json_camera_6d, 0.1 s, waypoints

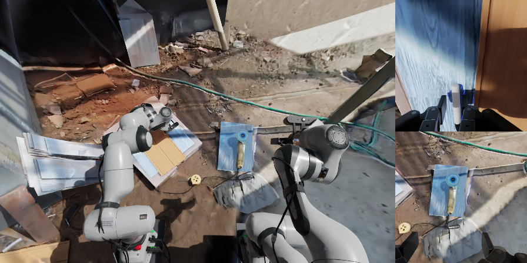R 384 52 916, -1 9 100, 100 6 0, 89. L -261 -59 1576, -20 17 96, -76 59 -26, 26. Camera 1418, 2 -56 -83
{"right": {"position": [0.384, 0.052, 0.916], "rotation": [0.057, -0.994, 0.095, 0.998, 0.058, 0.004], "gripper": 0.089}, "left": {"position": [-0.261, -0.059, 1.576], "rotation": [0.615, 0.788, -0.013, -0.763, 0.591, -0.263], "gripper": 0.026}}

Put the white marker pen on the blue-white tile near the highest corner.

{"right": {"position": [0.384, 0.052, 0.916], "rotation": [0.057, -0.994, 0.095, 0.998, 0.058, 0.004], "gripper": 0.089}, "left": {"position": [-0.259, -0.068, 1.565], "rotation": [0.614, 0.790, -0.004, -0.760, 0.589, -0.274], "gripper": 0.025}}
